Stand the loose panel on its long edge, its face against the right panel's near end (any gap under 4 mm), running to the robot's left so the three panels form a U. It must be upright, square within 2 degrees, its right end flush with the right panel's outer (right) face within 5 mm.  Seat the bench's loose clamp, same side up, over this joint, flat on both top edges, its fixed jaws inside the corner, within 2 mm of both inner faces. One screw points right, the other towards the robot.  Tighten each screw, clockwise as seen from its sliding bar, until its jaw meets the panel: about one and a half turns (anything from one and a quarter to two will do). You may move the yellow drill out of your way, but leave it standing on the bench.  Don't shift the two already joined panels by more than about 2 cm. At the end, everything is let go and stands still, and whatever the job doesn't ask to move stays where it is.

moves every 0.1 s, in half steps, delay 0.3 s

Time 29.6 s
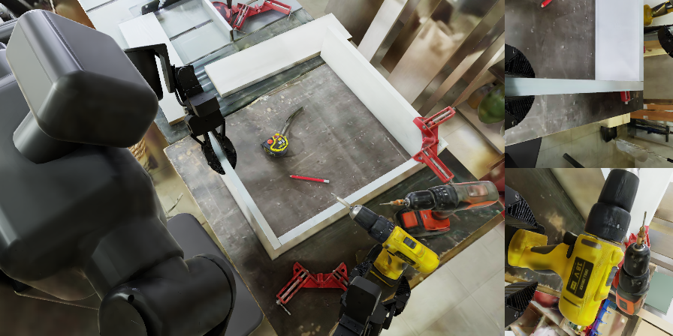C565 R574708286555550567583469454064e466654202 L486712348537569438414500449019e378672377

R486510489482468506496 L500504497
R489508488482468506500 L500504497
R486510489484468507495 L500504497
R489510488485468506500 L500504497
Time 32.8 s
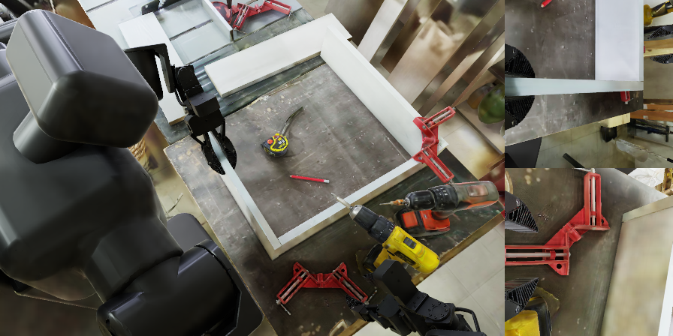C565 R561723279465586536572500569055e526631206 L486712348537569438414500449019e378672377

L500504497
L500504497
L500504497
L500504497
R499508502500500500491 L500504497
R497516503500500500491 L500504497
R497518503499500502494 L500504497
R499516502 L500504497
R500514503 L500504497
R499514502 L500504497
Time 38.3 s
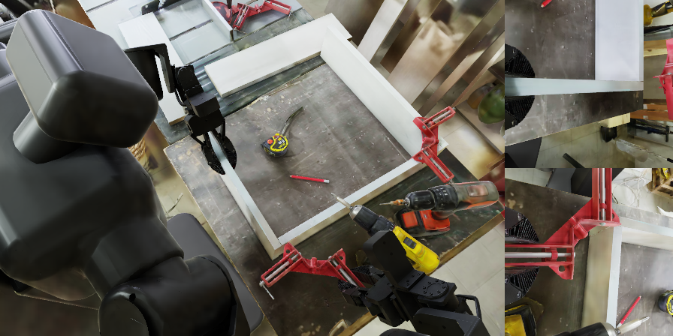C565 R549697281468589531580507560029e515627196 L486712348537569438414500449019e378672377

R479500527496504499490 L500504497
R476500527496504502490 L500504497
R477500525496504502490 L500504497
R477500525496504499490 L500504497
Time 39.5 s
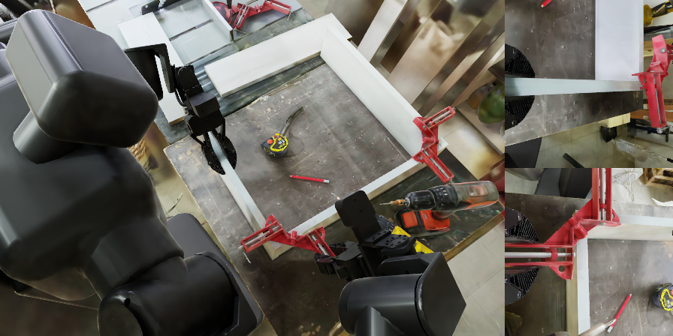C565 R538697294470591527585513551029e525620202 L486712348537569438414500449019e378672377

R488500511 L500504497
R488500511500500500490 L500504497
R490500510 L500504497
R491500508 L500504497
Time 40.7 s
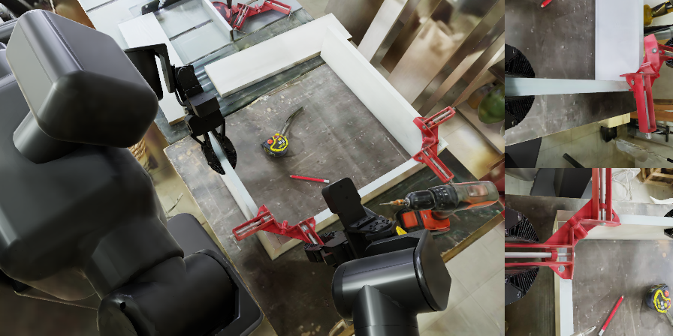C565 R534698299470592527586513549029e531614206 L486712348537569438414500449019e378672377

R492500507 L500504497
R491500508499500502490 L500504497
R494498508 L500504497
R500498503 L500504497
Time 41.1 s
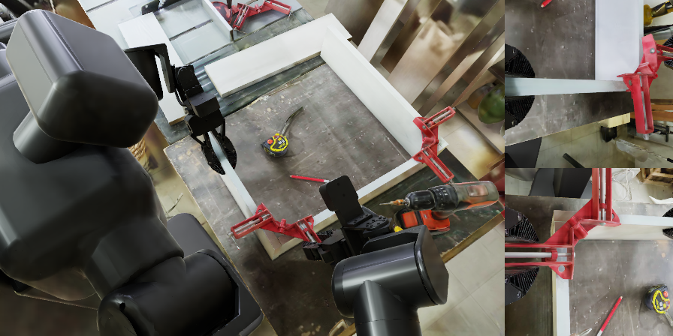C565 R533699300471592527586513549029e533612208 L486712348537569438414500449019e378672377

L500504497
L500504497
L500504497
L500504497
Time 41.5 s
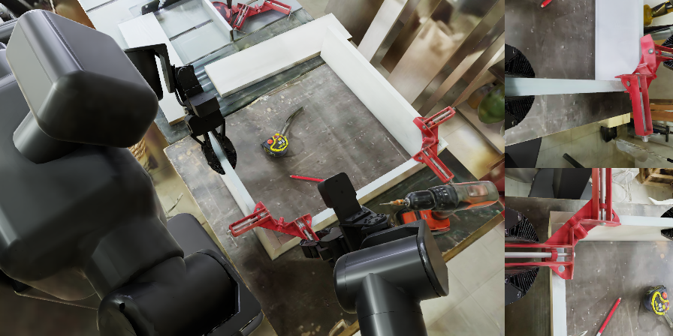C565 R532698300470592526586514549029e534610209 L486712348537569438414500449019e378672377

L500504497
L500504497
L500504497
R499506502 L500504497
R497514500501498498490 L500504497
R498514496 L500504497
R498510493 L500504497
R498506493 L500504497
R496508492506500499490 L500504497
R495508493511500499490 L500504497
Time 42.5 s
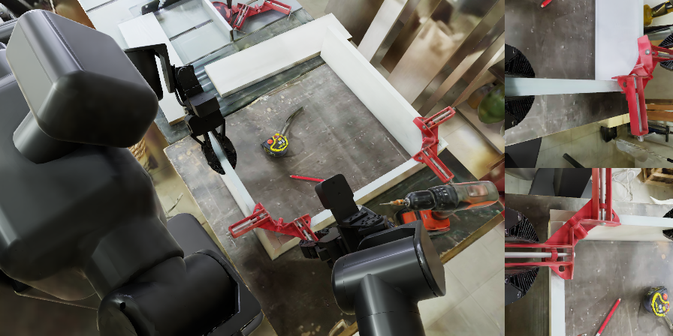C565 R533700301471592527586512550029e533612208 L486712348537569438414500449019e378672377

R490510497513502500490 L500504497
R491508498511502499490 L500504497
R495508496510500500490 L500504497
R495510496508500499490 L500504497
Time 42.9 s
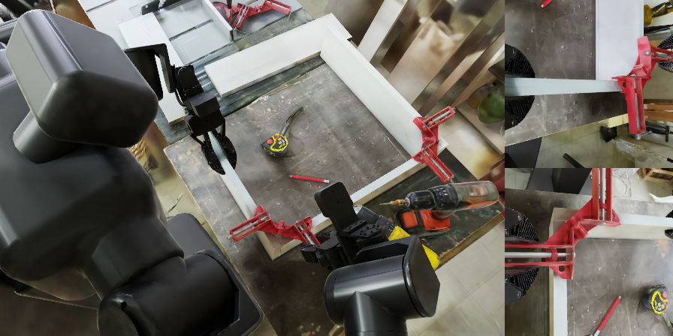C565 R533702300473591532586508551029e527619203 L486712348537569438414500449019e378672377

R498508496 L500504497
R498510493503502500490 L500504497
R498512493504502501490 L500504497
R498514493 L500504497
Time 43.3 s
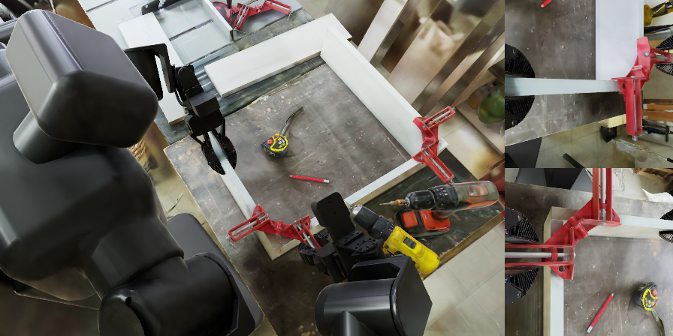C565 R532702300474589538586503552029e520625199 L486712348537569438414500449019e378672377

R498516490502502501490 L500504497
R498516490 L500504497
R499520489 L500504497
R499522489 L500504497
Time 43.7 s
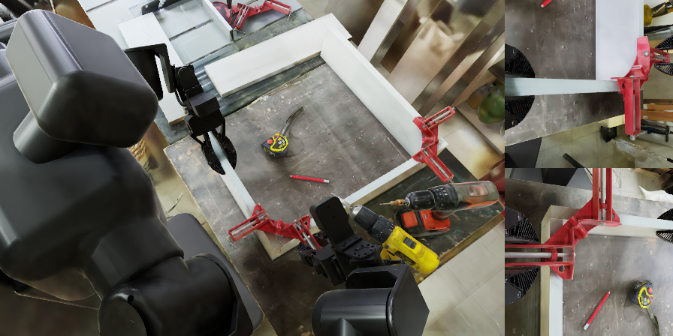C565 R532703301475587542585500552029e518626198 L486712348537569438414500449019e378672377

R499522489 L500504497
R497520488 L500504497
R500500500500500500490 L500504497
R500500500 L500504497
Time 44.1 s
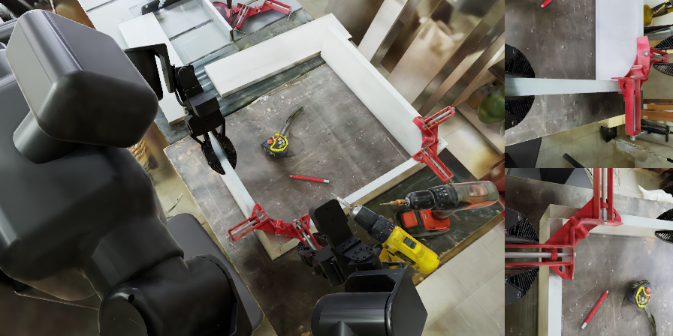C565 R532703301475587543585499552029e517627198 L486712348537569438414500449019e378672377

R498500496 L500504497
R498498496 L500504497
L500504497
L500504497
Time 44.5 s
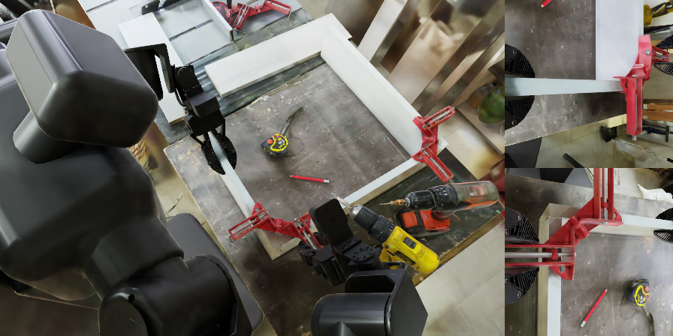C565 R532703301475587543585499552029e516627197 L486712348537569438414500449019e378672377

L500504497
R498498496497502500490 L500504497
R499498494493504499490 L500504497
R498496493493502499490 L500504497
R500494497 L500504497
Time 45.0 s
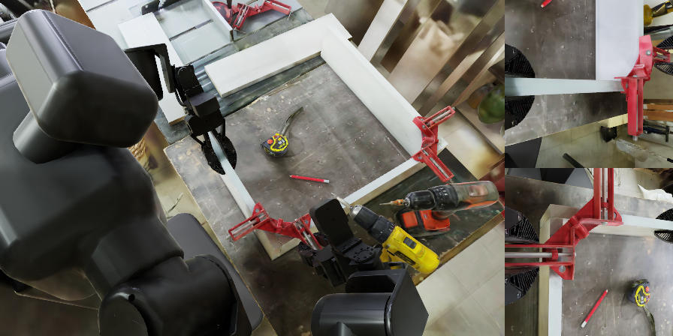C565 R532702300475587542586499551029e516627197 L486712348537569438414500449019e378672377

R501500498 L500504497
R501504498 L500504497
R500504497 L500504497
R501504498 L500504497
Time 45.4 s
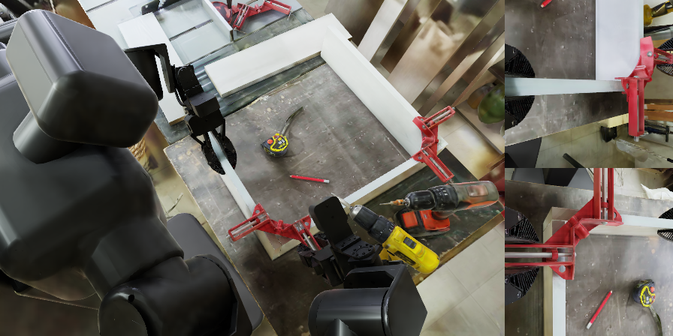C565 R532702299476588540586500551029e517626198 L486712348537569438414500449019e378672377

L500504497
L500504497
L500504497
L500504497
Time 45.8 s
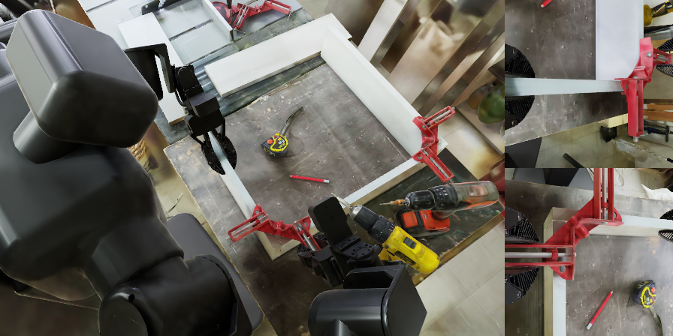C565 R532702299476588540586501551029e517626198 L486712348537569438414500449019e378672377

L500504497
L500504497
R500502500 L500504497
R500506500 L500504497
R500508500 L500504497
R500506500 L500504497
R500506500 L500504497
R500506500 L500504497
R498508499 L500504497
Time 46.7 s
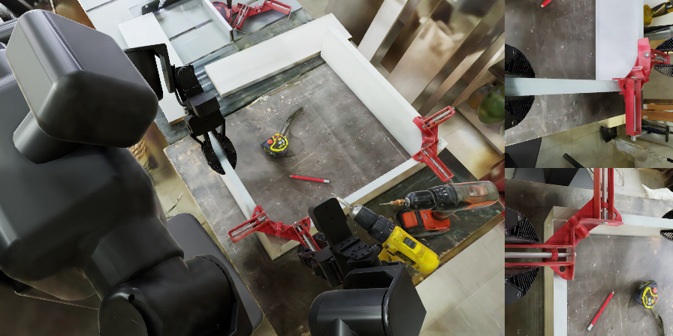C565 R532704299476588540586501551029e518626198 L486712348537569438414500449019e378672377

R500508500 L500504497
R500508497 L500504497
R500508497 L500504497
R500510497 L500504497
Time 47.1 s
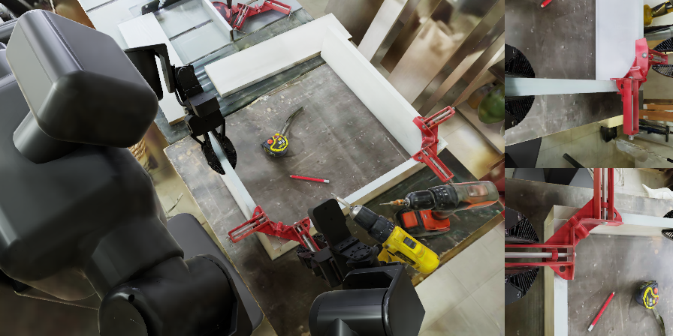C565 R532705299476588540586501551029e518626198 L486712348537569438414500449019e378672377

R500508497 L500504497
R498504499 L500504497
L500504497
L500504497
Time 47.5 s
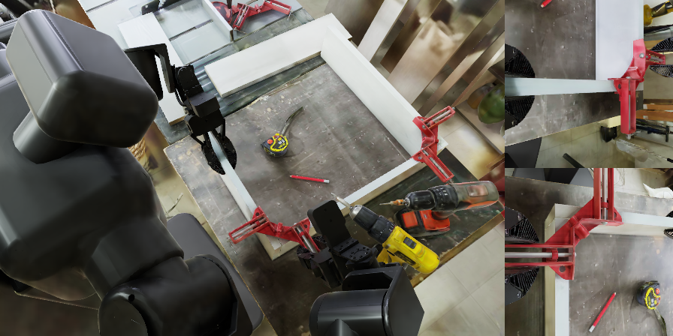C565 R532706299476588540586501551029e518626198 L486712348537569438414500449019e378672377

L500504497
L500504497
L500504497
L500504497
L500504497
R500500500500500500514 L500504497
R500500500500500500514 L500504497
R500500500500500500512 L500504497
R500500500500500500505 L500504497
L500504497
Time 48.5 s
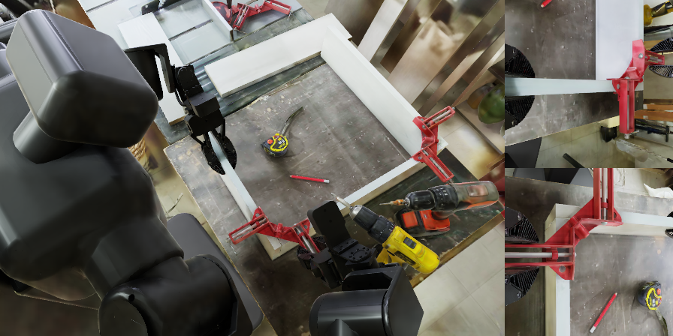C565 R532706299476588540586501551036e518626198 L486712348537569438414500449019e378672377

L500504497
L500504497
L500504497
R510468485511500499500 L500504497
R520434472524498499500 L500504497
R527452470531500499483 L500504497
R531482474532500498483 L500504497
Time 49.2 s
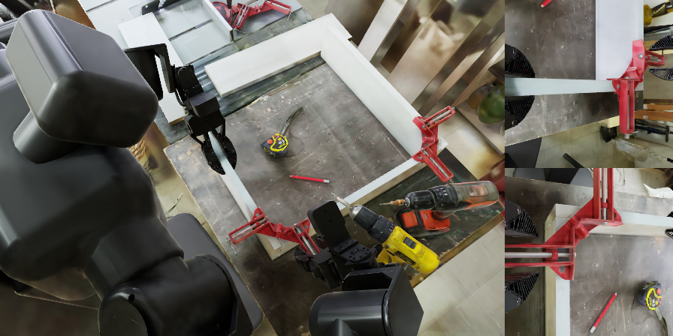C565 R532704298475587542585499552040e513628196 L486712348537569438414500449019e378672377

R520500478523502500487 L500504497
R522500479523502500482 L500504497
R522496479531498499485 L500504497
R521500481523502500489 L500504497
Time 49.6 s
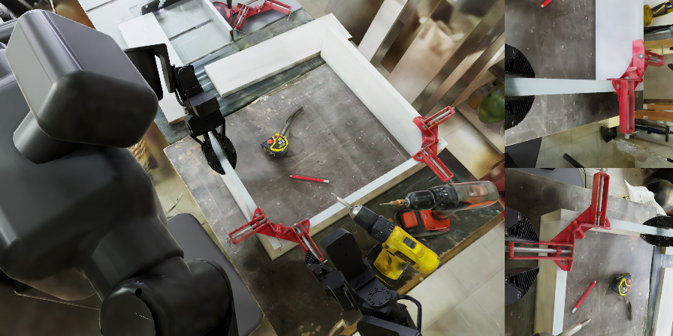C565 R536697294475576559584487552026e497634192 L486712348537569438414500449019e378672377

R518514487520502501484 L500504497
R516518493524498499487 L500504497
R516522490520500501493 L500504497
R516520500509502502500 L500504497
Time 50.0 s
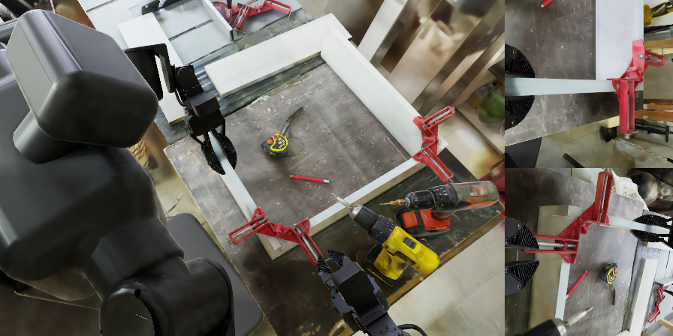C565 R539696292474564572583476551007e492638192 L486712348537569438414500449019e378672377

R518522509 L500504497
R518522512 L500504497
R515520510 L500504497
R509524505 L500504497
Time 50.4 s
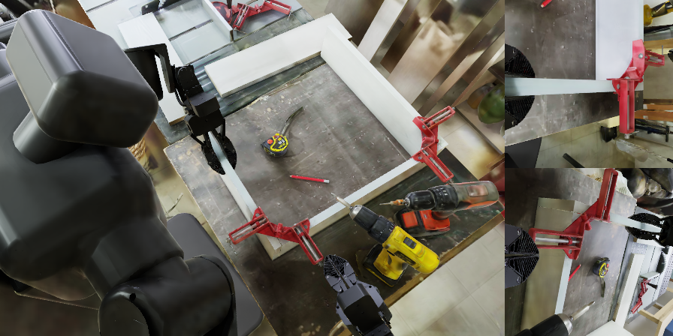C565 R543700292474558577583472548000e493642194 L486712348537569438414500449019e378672377

R506530502 L500504497
R504532501 L500504497
R502528501 L500504497
R495526496 L500504497
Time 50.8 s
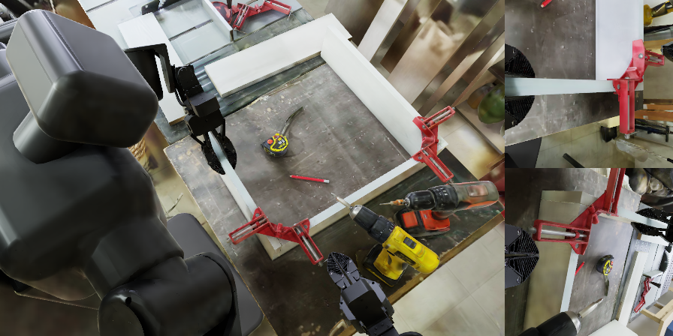C565 R545704293475558577583472548000e496644196 L486712348537569438414500449019e378672377

R489526491 L500504497
R485528490 L500504497
R486524492e483516505 L500504497
R482518488e479512501 L500504497
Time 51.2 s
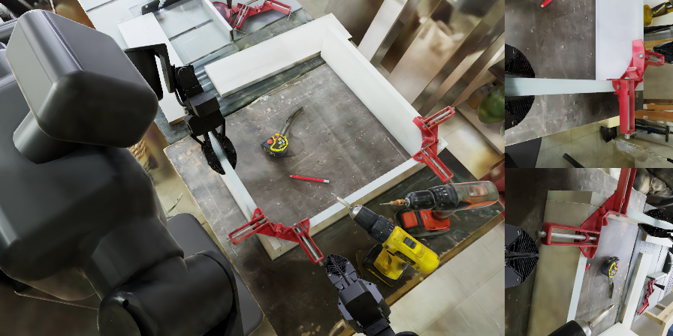C565 R544709293474558577583472549000e496646197 L486712348537569438414500449019e378672377

R477512487 L500504497
R473512483 L500504497
R476508486 L500504497
R477500487 L500504497
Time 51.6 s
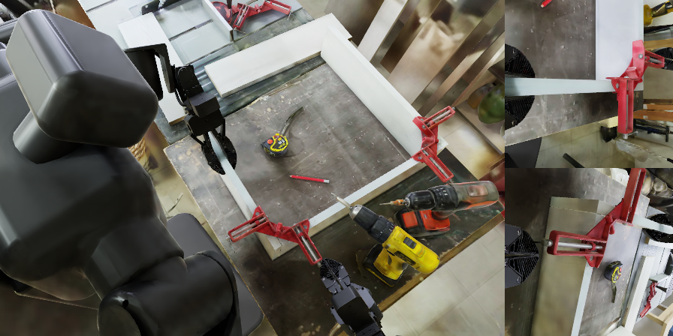C565 R541713291475558577583472548000e493647197 L486712348537569438414500449019e378672377

R477492487 L500504497
R473488486 L500504497
R477490487 L500504497
R479476488 L500504497
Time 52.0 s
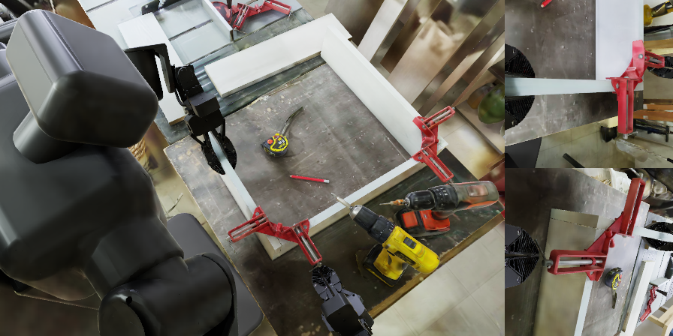C565 R537713288474558577583472548000e489646195 L486712348537569438414500449019e378672377

R477460487 L500504497
R489450494 L500504497
R503448503 L500504497
R520454513 L500504497
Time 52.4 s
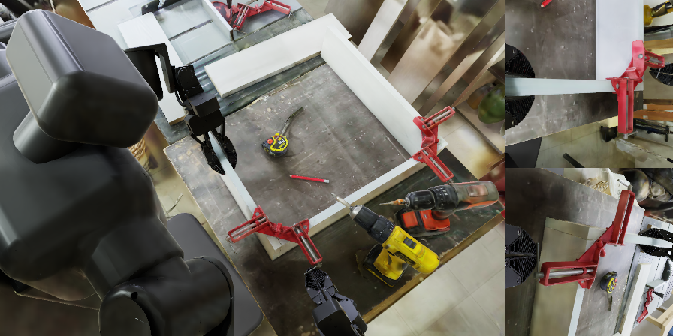C565 R532708286475558577583472548000e485643193 L486712348537569438414500449019e378672377

R532464518 L500504497
R533482519 L500504497
R530496517 L500504497
R527504514 L500504497
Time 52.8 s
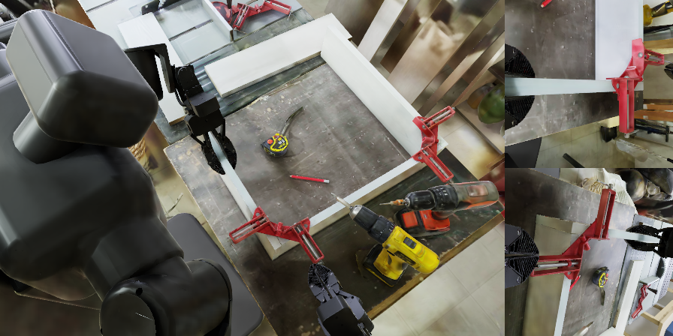C565 R535699288474558577584473548000e485640192 L486712348537569438414500449019e378672377

R524504512 L500504497
R520510511 L500504497
R520518511 L500504497
R520522511 L500504497
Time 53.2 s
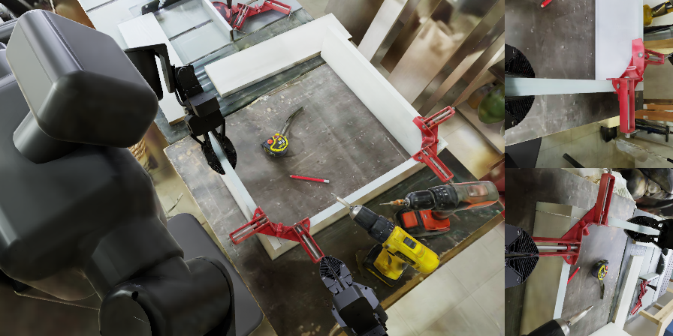C565 R541698291474558577583472548000e491641193 L486712348537569438414500449019e378672377

R517520508 L500504497
R509524505e508518512 L500504497
R504528501e503520512 L500504497
R502532501 L500504497
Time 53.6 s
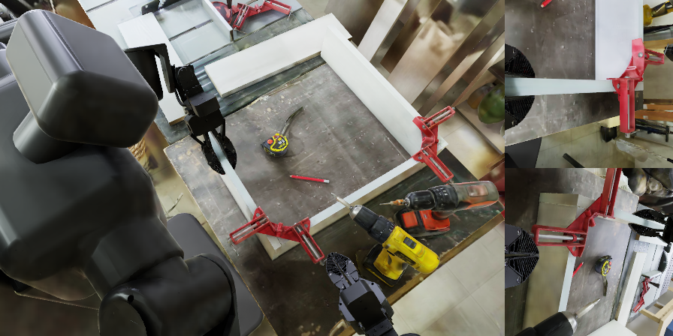C565 R544702293474558577583472548000e495643195 L486712348537569438414500449019e378672377

R502528501 L500504497
R495526496 L500504497
R488526493 L500504497
R485528490 L500504497
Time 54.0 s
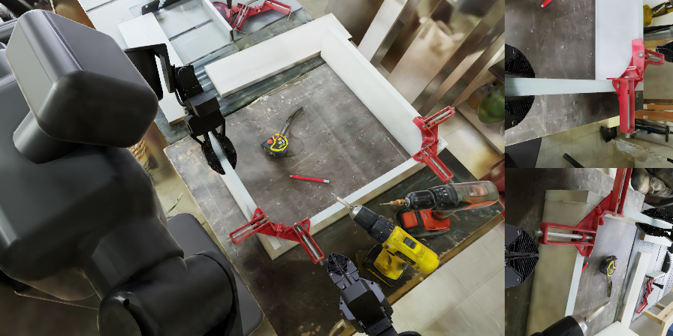C565 R545707294474558577583472548000e496645197 L486712348537569438414500449019e378672377

R485524490 L500504497
R480518487 L500504497
R474514484 L500504497
R473512483 L500504497
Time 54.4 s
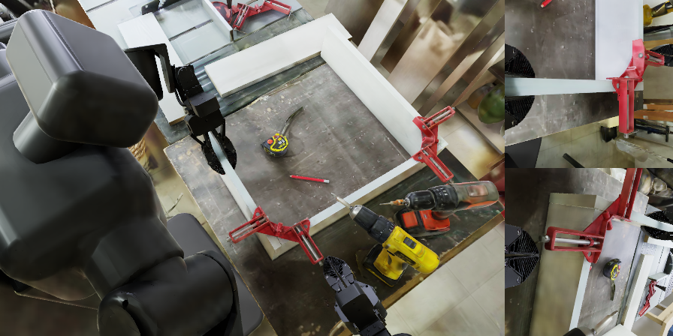C565 R543711292475558577583472548000e495646197 L486712348537569438414500449019e378672377

R476508488 L500504497
R477500487 L500504497
R476492486 L500504497
R474488484 L500504497
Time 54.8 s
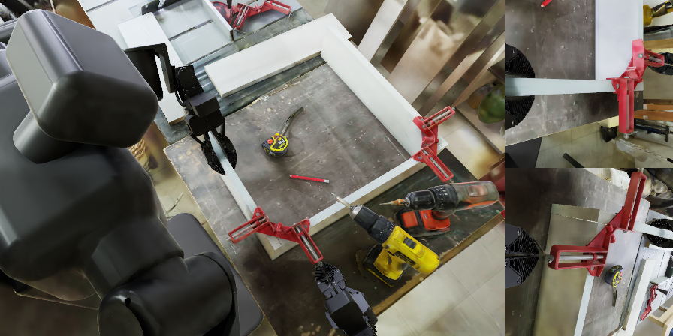C565 R538714290474558577583472548000e491646196 L486712348537569438414500449019e378672377

R477490487 L500504497
R479476488 L500504497
R477460487 L500504497
R498444458 L500504497
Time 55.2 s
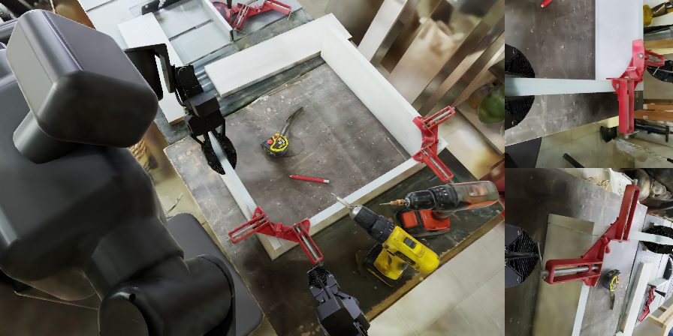C565 R534712287475558577583472548000e487643194 L486712348537569438414500449019e378672377

R516438428 L500504497
R520466447 L500504497
R509494476 L500504497
R499502494 L500504497
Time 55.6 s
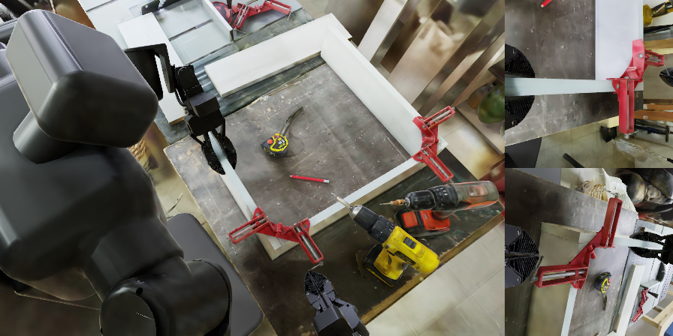C565 R533701280473557578583472549000e483639191 L486712348537569438414500449019e378672377

R498502496 L500504497
R500502497 L500504497
R500502497 L500504497
L500504497
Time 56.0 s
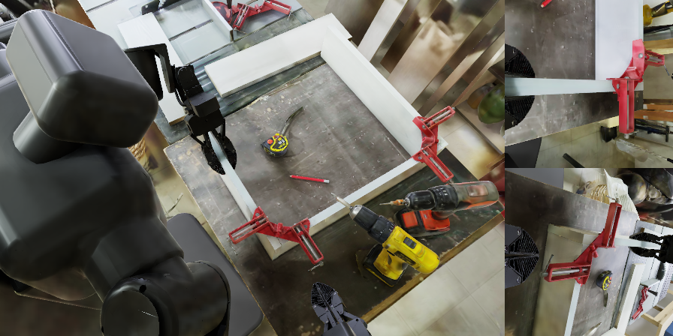C565 R534700277474558577583472548000e481637190 L486712348537569438414500449019e378672377

L500504497
L500504497
R489502504503502503500e496500499 L500504497
R461506523510506513500e483496499 L500504497
R422506546519514528500e467492497 L500504497
R390502563526524541500e447486496 L500504497
R371494571529536554500e431478496 L500504497
R367484573530546565500e421468496 L500504497
R375474566528556571500e416458499 L500504497
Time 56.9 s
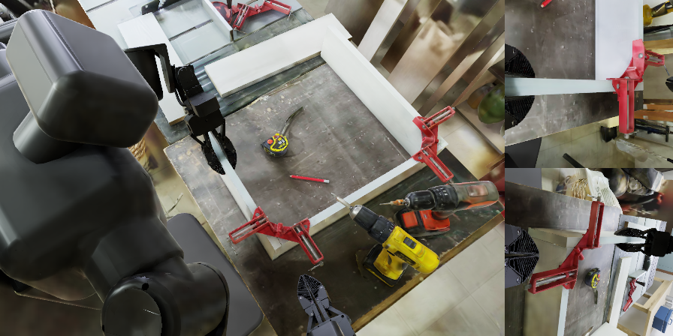C565 R523700285475543587592481535000e475635190 L486712348537569438414500449019e378672377

R394472556521564576500e413448502 L500504497
R412476542515570581500e414438508 L500504497
R430484526507572580500e420434513 L500504497
R440494511503568577500e428432516 L500504497
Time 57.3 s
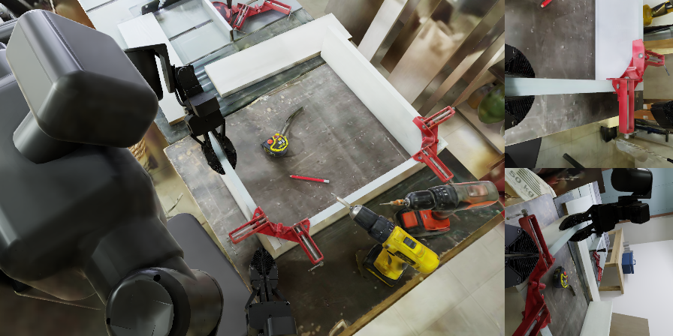C565 R501696298501518598597525495000e459628190 L486712348537569438414500449019e378672377

R448502501499560571500e439436518 L500504497
R454506497495550560500e452444518 L500504497
R464506494495538545500e465454515 L500504497
R477502497497522529500e478472511 L500504497
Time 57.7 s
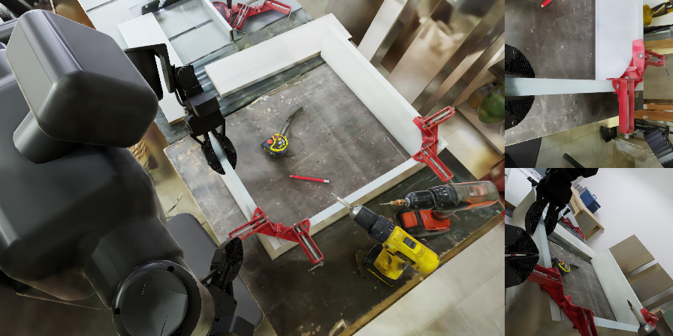C565 R490695301537527589557569455000e445616193 L486712348537569438414500449019e378672377

R490500500500508513500e492488504 L500504497
L500504497
L500504497
L500504497
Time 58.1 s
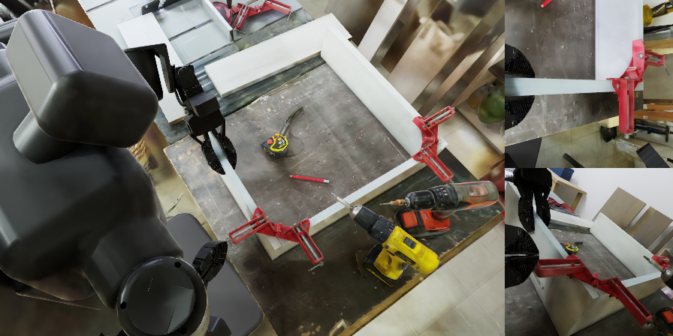C565 R485696299545538581532577445000e440609195 L486712348537569438414500449019e378672377

L500504497
L500504497
L500504497
L500504497
L500504497
R508506506 L500504497
R517512514 L500504497
R523512516 L500504497
R522512502 L500504497
R517516488 L500504497
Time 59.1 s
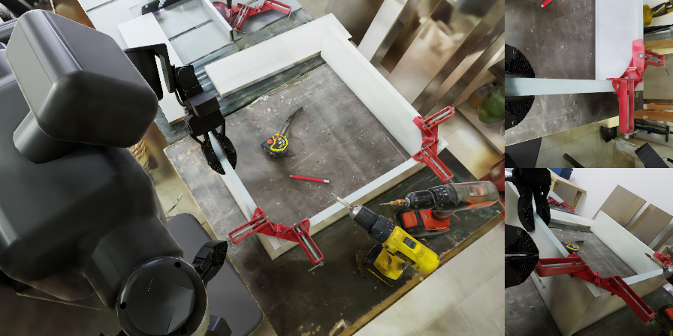C565 R486698301545539580531578445000e440610195 L486712348537569438414500449019e378672377

R514522483 L500504497
R511520486 L500504497
R508522491 L500504497
R504526495 L500504497
